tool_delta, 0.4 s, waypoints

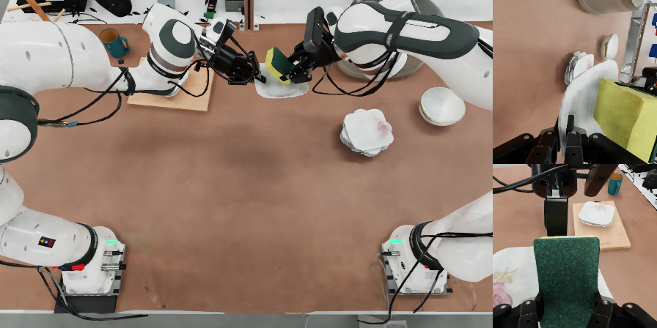R 106 710 570, -70 71 12, 18 2 98, 54. L 37 741 557, 82 56 -13, 57 -82 9, 9. Camera 1032, -1 93 36, 100 1 0

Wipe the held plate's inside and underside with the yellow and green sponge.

R504561521502499497460 L501503502499500488491
